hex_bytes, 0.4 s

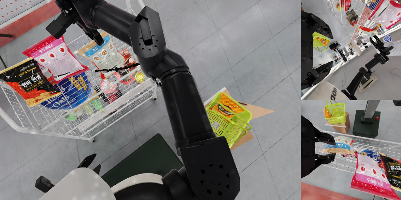R -230 776 435, 5 100 -6, -73 8 68, 36. L -200 822 -45, 64 -4 77, 42 -82 -39, 94. Camera 936, 0 97 22, 100 0 0

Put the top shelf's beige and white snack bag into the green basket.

8058087A480B8057F6FFF800800800800800800000
